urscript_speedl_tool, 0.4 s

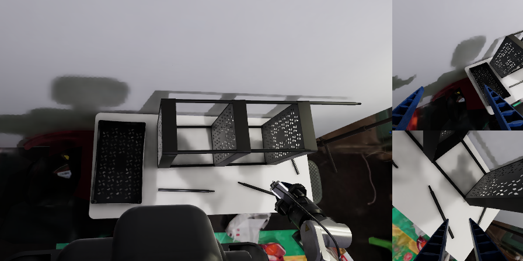R 490 977 68, -2 86 51, 58 -40 71, 34. L -422 651 84, 28 56 78, 94 2 -35, 101. Camera 1196, 17 95 27, 98 -18 0

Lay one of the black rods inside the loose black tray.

speedl(in_tool([-0.100, -0.070, 0.208, 0.47, -0.72, -0.70]), a=5) # right
rq_move(174) # right
speedl(in_tool([0.000, 0.000, 0.000, 0.00, 0.00, 0.00]), a=5) # left
rq_move(0) # left
